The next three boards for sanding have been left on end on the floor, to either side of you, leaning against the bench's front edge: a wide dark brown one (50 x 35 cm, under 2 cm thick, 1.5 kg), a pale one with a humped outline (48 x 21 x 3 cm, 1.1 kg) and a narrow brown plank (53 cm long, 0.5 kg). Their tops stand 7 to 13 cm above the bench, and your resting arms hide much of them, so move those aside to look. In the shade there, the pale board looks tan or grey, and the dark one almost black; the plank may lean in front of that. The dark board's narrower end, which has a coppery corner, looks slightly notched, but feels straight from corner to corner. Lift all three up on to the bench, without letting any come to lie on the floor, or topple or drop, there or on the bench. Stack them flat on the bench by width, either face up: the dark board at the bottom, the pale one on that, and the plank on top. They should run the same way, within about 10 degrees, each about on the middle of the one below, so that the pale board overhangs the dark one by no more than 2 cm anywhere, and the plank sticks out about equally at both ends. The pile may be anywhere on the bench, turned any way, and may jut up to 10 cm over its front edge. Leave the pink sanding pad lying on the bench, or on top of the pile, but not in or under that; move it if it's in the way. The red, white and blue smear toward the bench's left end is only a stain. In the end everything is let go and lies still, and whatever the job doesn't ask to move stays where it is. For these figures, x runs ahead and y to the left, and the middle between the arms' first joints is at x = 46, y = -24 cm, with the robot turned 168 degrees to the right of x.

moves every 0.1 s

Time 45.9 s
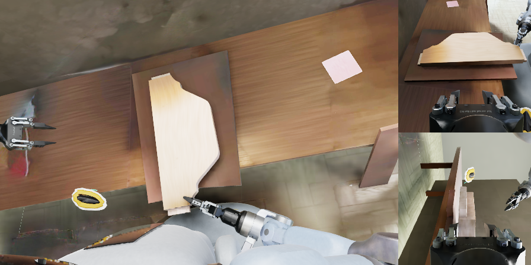C570 R437744261408501539500400502049e566675221 L348693303566575509514499401044e311632208

R500499513
R500499513
R500499513
R500499511
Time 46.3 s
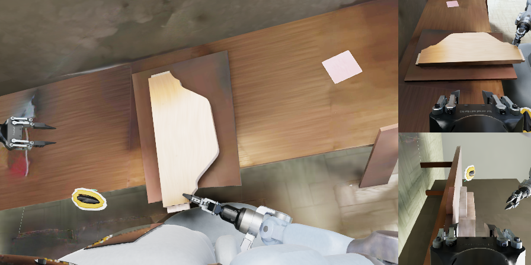C570 R436744264408501539500400502049e566675222 L348693303566575509514499401044e311632208

R501500509
R501500508
R502499508
R502499507
R501499507
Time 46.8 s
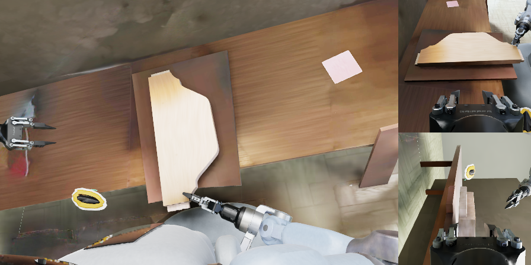C570 R436744265408501539500400502049e565675222 L348693303566575509514499401044e311632208

R501499505
R501500504
R501500502
hold
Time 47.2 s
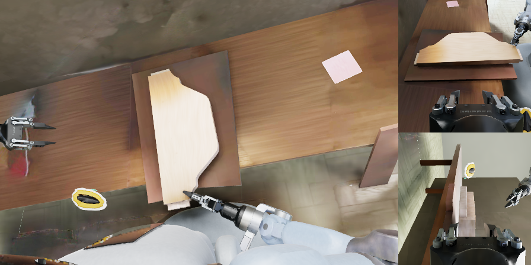C570 R436744266408501540499400502049e565675222 L348693303566575509514499401044e311632208

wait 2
R501501494
R503502488
R503505483
R502508479
